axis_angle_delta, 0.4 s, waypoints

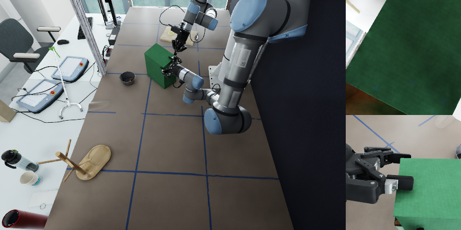R 406 31 230, 36 39 -85, 72 -69 -1, 0. L 475 114 223, 70 -71 -9, 59 65 -48, 88. Camera 397 1103 1008, 1 -57 -82, -100 -3 1

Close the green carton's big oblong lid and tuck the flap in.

right position: 0.4 0.2 0.1; rotation: -0.06 -0.66 -0.75 0.7
left rotation: -0.81 0.48 -0.34 0.3; gripper: 8.7
